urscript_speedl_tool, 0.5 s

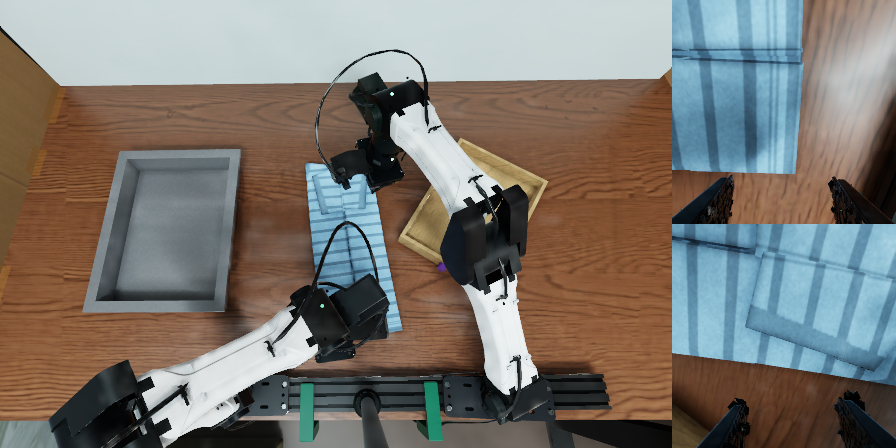R 57 712 362, -14 99 -4, -31 0 95, 36. L -19 732 49, 8 100 0, 14 -1 -99, 41. Camera 799, -3 94 35, 100 3 0

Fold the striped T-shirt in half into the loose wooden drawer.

speedl(in_tool([0.000, 0.002, -0.002, 0.00, 0.00, 0.00]), a=5) # right
rq_move(153) # right
speedl(in_tool([0.000, 0.000, 0.000, 0.00, 0.00, 0.00]), a=5) # left
rq_move(137) # left
